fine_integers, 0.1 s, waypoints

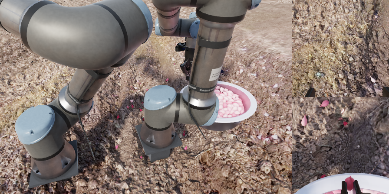R 244 -480 216, -14 7 -99, 24 -97 -10, 11. L 372 265 532, 47 -1 -88, 0 -100 1, 88. Camera -505 9 753, 75 -25 -61, -31 -95 0
24416,-48024,21625,-30262,-3768,2070,1103,37191,26458,53211,30365,2,7665,8757

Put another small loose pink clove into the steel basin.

15271,-53442,21625,-29493,-259,1646,0,37190,26458,53213,30365,2,7665,8760
